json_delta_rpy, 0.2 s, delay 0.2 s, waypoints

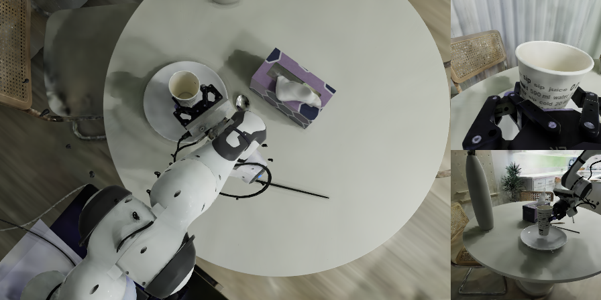R 597 199 137, 22 94 -24, 97 -23 -1, 78. Camera 380 -119 1321, 13 9 -99, 61 -79 0

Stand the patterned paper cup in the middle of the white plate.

{"arm": {"position": {"x": 5.5, "y": 2.1, "z": -24.0}, "rotation": {"roll": -0.9, "pitch": 0.1, "yaw": -1.5}}}
